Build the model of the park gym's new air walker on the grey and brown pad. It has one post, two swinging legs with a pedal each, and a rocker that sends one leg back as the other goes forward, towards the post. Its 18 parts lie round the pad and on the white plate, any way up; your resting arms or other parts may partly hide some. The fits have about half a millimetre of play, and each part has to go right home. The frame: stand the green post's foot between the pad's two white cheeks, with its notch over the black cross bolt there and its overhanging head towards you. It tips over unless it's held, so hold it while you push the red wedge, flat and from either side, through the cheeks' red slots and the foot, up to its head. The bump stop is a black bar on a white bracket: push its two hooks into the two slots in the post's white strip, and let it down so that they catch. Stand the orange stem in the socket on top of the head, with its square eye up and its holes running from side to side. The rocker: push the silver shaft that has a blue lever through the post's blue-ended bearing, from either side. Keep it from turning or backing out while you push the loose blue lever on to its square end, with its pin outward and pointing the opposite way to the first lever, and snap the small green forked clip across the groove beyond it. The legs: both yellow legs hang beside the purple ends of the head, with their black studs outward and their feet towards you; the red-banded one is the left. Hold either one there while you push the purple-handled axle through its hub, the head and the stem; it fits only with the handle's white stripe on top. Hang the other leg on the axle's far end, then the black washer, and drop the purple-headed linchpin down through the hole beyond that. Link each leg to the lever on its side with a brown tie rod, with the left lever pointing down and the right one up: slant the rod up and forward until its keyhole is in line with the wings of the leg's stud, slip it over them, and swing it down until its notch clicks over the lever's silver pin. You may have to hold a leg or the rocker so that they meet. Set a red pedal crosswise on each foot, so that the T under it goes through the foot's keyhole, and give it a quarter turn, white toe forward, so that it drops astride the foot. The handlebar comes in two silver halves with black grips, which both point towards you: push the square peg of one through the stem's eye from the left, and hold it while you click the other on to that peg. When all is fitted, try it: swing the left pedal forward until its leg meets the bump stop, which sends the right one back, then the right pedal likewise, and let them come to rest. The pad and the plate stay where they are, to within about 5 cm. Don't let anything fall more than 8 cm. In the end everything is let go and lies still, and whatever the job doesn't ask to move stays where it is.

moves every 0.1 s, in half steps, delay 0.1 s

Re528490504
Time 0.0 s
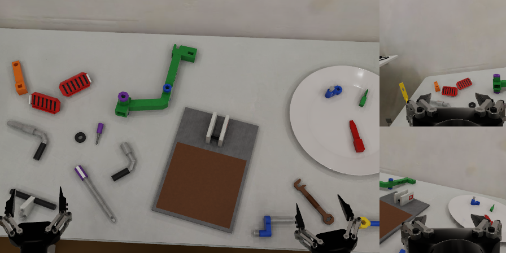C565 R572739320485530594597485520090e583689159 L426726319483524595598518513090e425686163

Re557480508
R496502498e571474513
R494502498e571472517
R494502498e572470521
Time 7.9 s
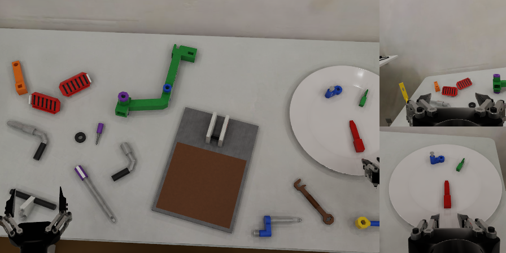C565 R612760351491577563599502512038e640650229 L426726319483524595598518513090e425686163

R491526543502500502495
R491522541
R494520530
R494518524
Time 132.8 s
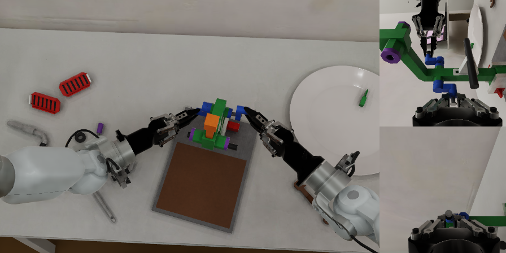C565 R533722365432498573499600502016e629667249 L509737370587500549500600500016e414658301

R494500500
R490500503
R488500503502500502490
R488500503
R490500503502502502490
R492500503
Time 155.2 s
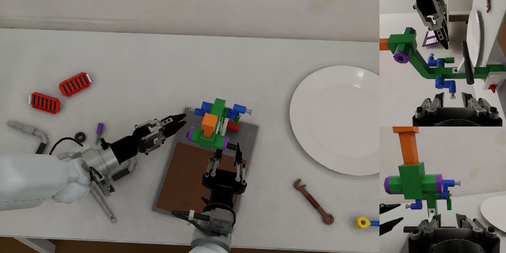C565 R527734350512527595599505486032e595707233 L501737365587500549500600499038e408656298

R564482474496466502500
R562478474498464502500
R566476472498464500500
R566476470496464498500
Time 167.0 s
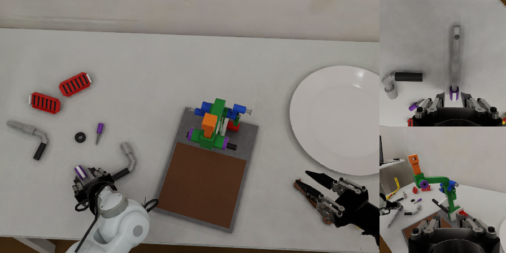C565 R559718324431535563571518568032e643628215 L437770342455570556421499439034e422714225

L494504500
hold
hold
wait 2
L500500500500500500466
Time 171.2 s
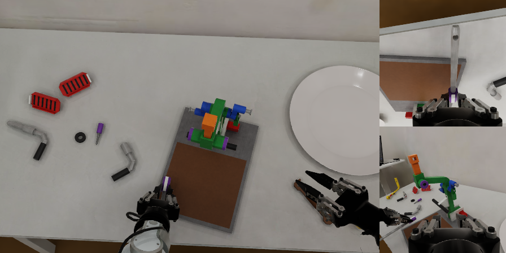C565 R559718324431535563571518568032e643628215 L492761331512570570402499518018e410709226

L557498486500526500490
L567498486500530500490
L557500488500526500490e485488547
L557500488502526500490e487486553
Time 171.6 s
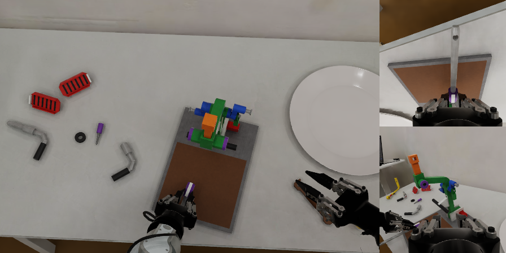C565 R559718324431535563571518568032e643628215 L506760328526570566407499537018e409708232

L563502486502530502490
L557502484500526502490
L555500486500524500490
L565500484500528500490e500486558
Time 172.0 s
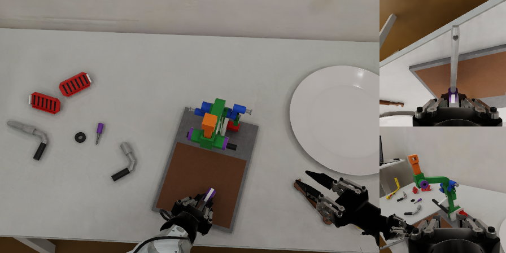C565 R559718324431535563571518568032e643628215 L517761325538570561416499554018e408706241

L557500486500526500490e500484560
L555500488500526502490
L561504484500530502490
L557502486500526500490
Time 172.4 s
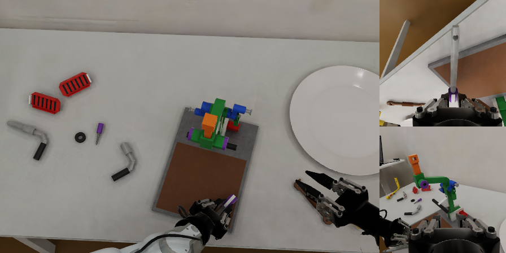C565 R559718324431535563571518568032e643628215 L530760321549570551428499569018e409703251

L553504486500524500490e512482559
L563506482500528502490e519478571
L557502486502526502490
L555506484500526502490
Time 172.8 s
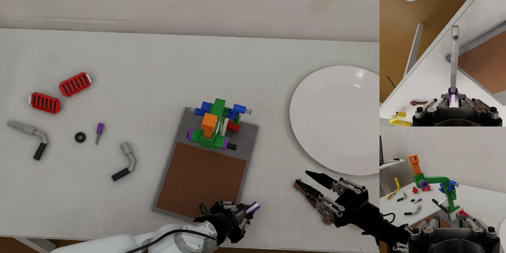C565 R559718324431535563571518568032e643628215 L542761317558570541443499582018e412701262

L561510482500530502490
L555506486500526500490
L551508489500524502490e532476558
L551512487500524502490e536472560
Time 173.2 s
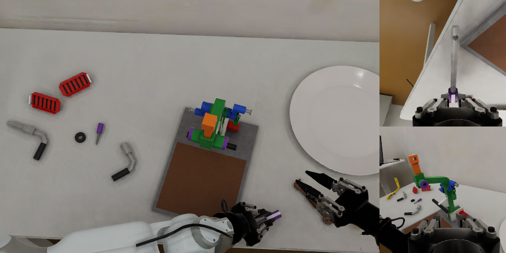C565 R559718324431535563571518568032e643628215 L554762313565571529459500591018e418698271

L549506489502522500490
L528508492500514502490
L518516497500508502490
L516520497500508500490
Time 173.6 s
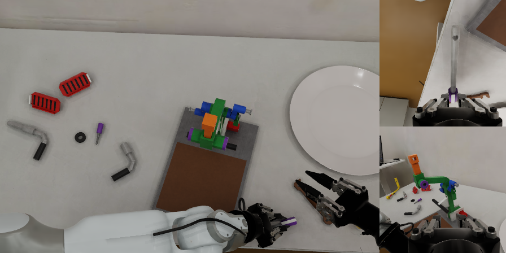C565 R559718324431535563571518568032e643628215 L562763310567571520472500596018e424695279

L514522495500508502490e518486523
L510516501e516484523
L508510501502504500490
L502514500
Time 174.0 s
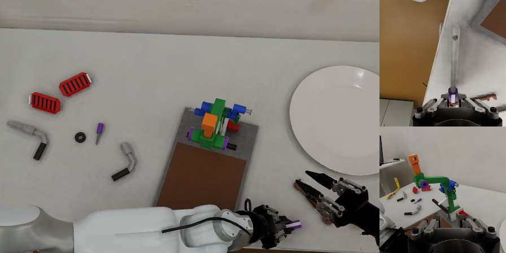C565 R559718324431535563571518568032e643628215 L565766309568571517476499597018e427693282

L498516502
L500516502
L500516500
L500512498
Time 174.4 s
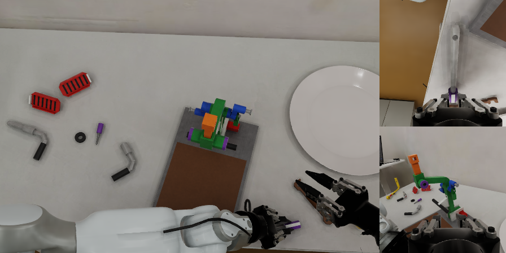C565 R559718324431535563571518568032e643628215 L565769310568571517477499597018e428693283

L500504498
hold
hold
R518508499499494492500 L502500498500500500523
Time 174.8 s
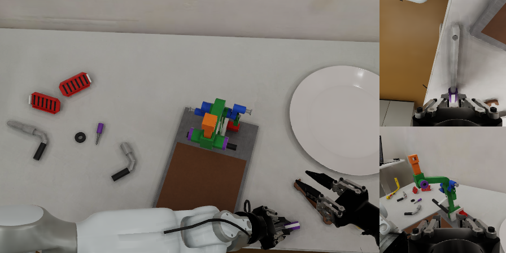C565 R559718324431535563571518568032e643628215 L565770310568571517476499597018e428693282

R534518496497488486500 L502500498500500500523
R558524498497486480500 L500500498500500500520
R570526497498484476500 L500502500500500500506
R558520500499488480500
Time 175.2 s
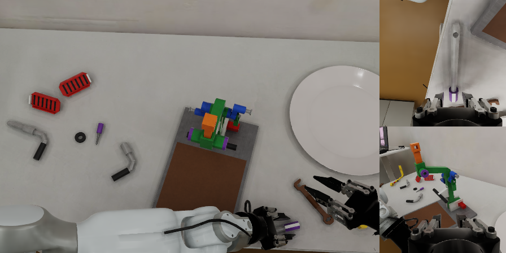C565 R565722322429544556566512574032e643627214 L566770309568571517477499597039e428694282

R558520500499488480500
R562524496497484478500
R562522500497488478500
R562518502499488478500
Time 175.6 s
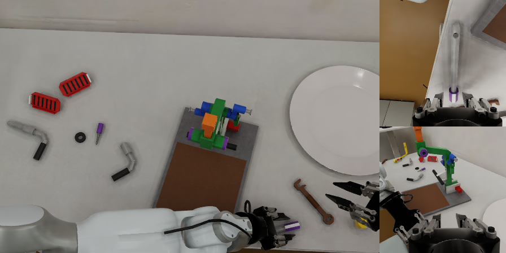C565 R577728320431555547559505581032e643626214 L565770309568571517477499597040e428694282

R564522496497484478500
R562520500497488480500 Le501492510
R560520500497488480500 L490488497e489486509
R562524494497484478500 L478476497
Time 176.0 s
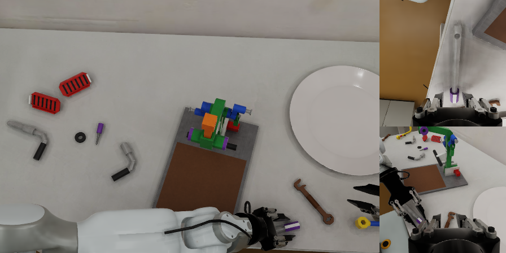C565 R589733318436567538551499586032e643627214 L565770309568571517477499597040e428693283

R558518500497488480500 L476476496
R558518500497488480500 L476472496496496498500
R564522498497484478500 L472466496494494496500
R558520498497488480500 L472468496496494496500
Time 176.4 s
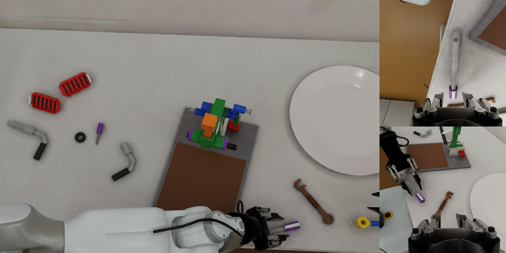C565 R601738316444578529540495592032e643630215 L560765308568571517475501597040e423691283

R556518500497488480500 L476478496489488493500
R562522496495486478500 L480482497481482487500
R554518500495488482500 L482488503483482489500e473500484
R552518501495488480500 L480486505485482489500e475500484
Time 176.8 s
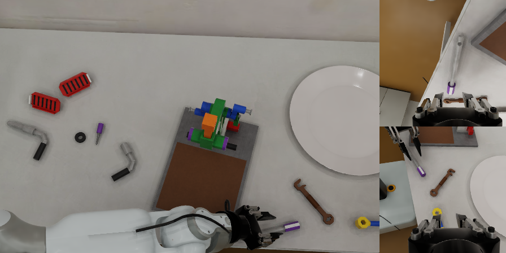C565 R614743314454587520529493595032e643635216 L556761308571569518466511594040e416691279

R560522500495486478500 L480482503483480487500
R552518501497488482500 L478488503483482491500
R552518501495488482500 L482486501483482489500
R560522496492486476500 L480482503481478487500
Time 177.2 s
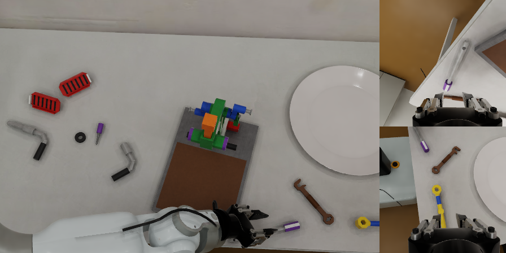C565 R626748312466593512519494598032e643640218 L552759309573565519456524587040e411692274

R548516505495488482500 L478488503483482491500
R546518503495486482500 L480484503483482489500
R560522498493486478500 L476480506479476485500
R538516499495490486500 L480490501485482489500
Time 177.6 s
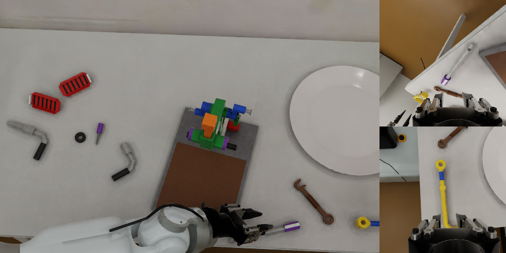C565 R638752311481598504508497600032e642646221 L548756310576562522447538576040e407693269

R524512502495494490500 L480486503485482489500
R528512498495492488500 L474482504479476485500
R514508501498496494500 L468480508475472486500
R502504500 L470480504475474484500
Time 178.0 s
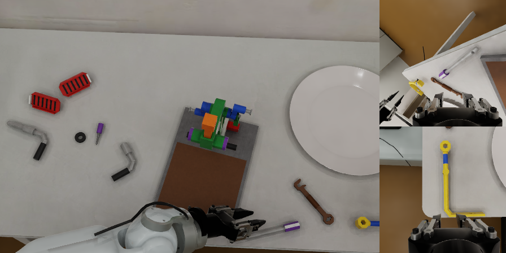C565 R645754311489599500502500600032e641649223 L543753311577558526440553560040e402694262

L470476506475474484500
Re502490506 L466480506475472484500
Re502488506 L470476508475472484500
R504498502 L468480504473474484500
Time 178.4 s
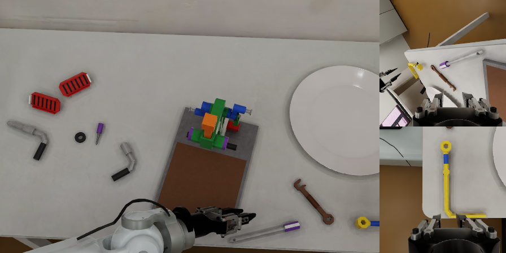C565 R645755310489599500502500600032e641648224 L537749313578554531438569537040e397694255

L468478506475474484500
L466480508475474486500
L468478506473474484500
L468476508475474484500
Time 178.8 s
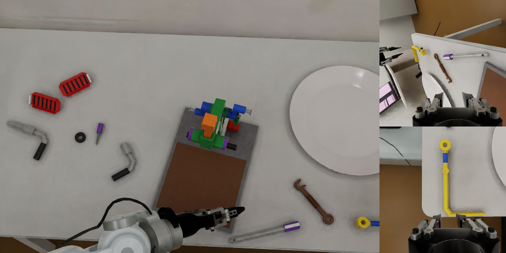C565 R645754311489599500502500600032e641648224 L530745315578551536442581511040e393693249

L466480506475474484500
L466480506473474484500
L466480508473476484500
L466478508473476484500
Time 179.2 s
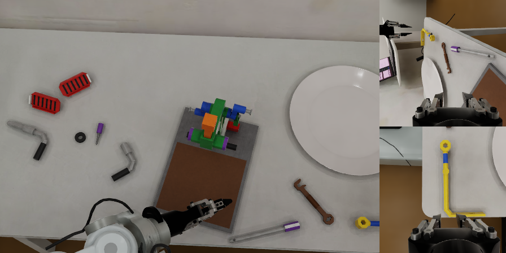C565 R645754311489599500502500600032e641648224 L524742316577549541452587485040e390692243

L464478508473476484500
L466478508473476484500
L467480510473476484500
L466480508473476484500
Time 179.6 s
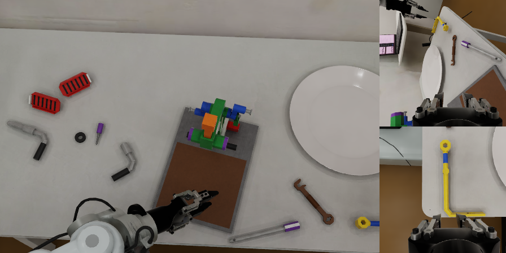C565 R645754311489599500502500600032e641648224 L517738318575549544468586460040e387690238

L462480508473478482500
Re502490504 L464480508473478482500
Re502488504 L461480513475478482500
L464478508473478482500
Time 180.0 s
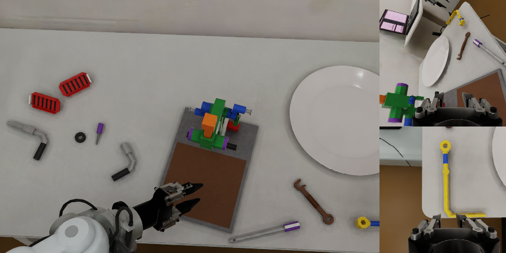C565 R645755311489599500502500600032e641647225 L509734320574548547487579440040e384688234

L461482511473478482500
L464480508475478480500
L459482511475478480500
L460482509473480480500
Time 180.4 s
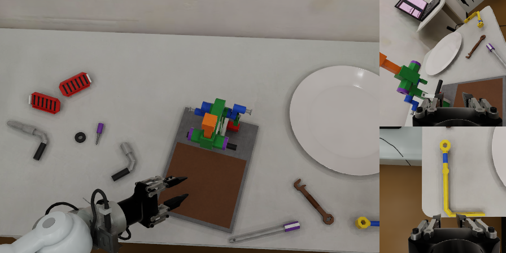C565 R645754311489599500502500600032e641646225 L502731322573547550509566425040e381685229

L460482509475482482500
L468484506481484483500
L474488506485488487500e497494480
L486494501489494493500
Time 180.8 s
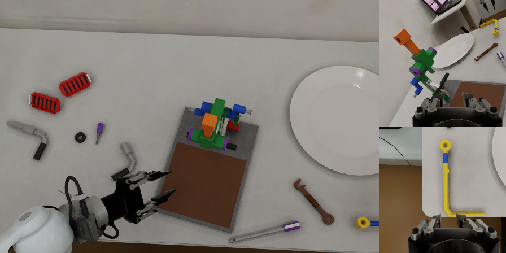C565 R645754311489599500502500600032e642646225 L494728324573545551526551418040e378682225

L488494503492494495500
L490496501491494493500
L488494501491494493500
L486494501491494493500
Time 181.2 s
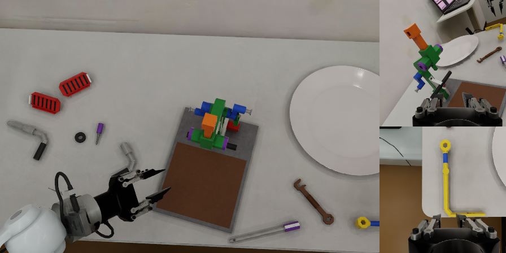C565 R645754311489599500502500600032e642646225 L492727325573545552532544416040e378681222

L486494503491494493500
L486494503489494493500
L490498501494496496500
L496500498
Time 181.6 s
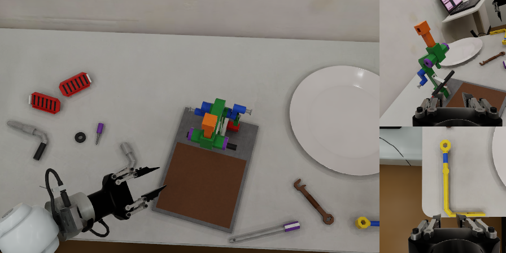C565 R645754311489599500502500600032e642646225 L489725325573544553538538416040e378680221

hold
hold
hold
L484492503489492489500
L464486506479484479500
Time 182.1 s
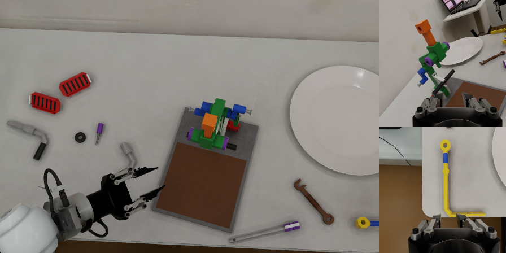C565 R645754311489599500502500600032e642646225 L489725325573544553540535415040e377679220

L451486509474480478500
L449486509474480476500
L450488507476482476500
L454490507481482479500
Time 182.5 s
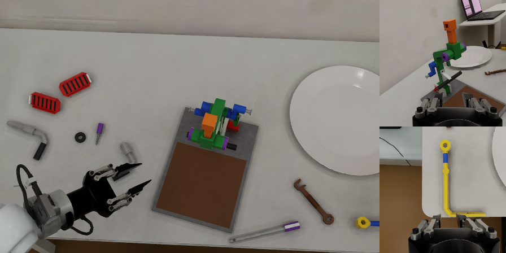C565 R645754311489599500502500600032e642646225 L480722326573541555555512417040e376677215

L468494504485488487500
L474494502487490489500
L476494504489492489500
L478496501491492489500
